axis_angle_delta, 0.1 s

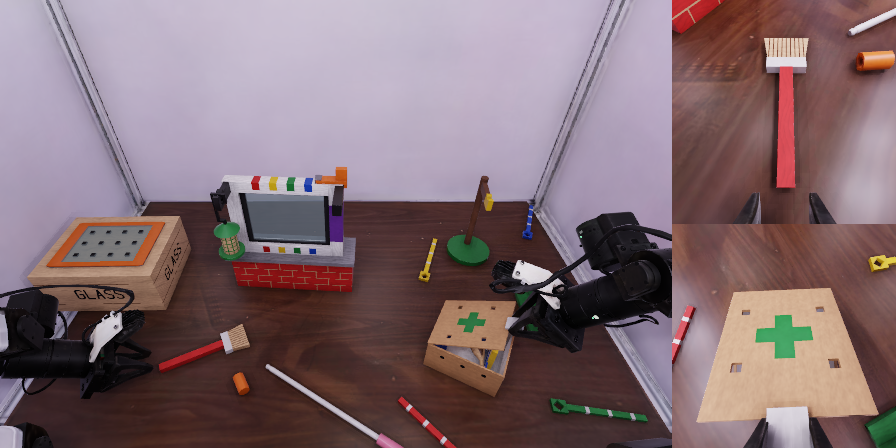R 220 -302 142, 31 47 -82, 86 -50 4, 25. L 208 338 42, 35 -69 -63, -89 -45 0, 30. Camera -158 -20 663, 77 2 -64, 2 -100 -1

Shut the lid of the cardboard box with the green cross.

right position: -1.0 -0.7 -2.7; rotation: -0.52 0.77 0.37 3.8; gripper: 2.3
left position: 0.0 0.0 0.0
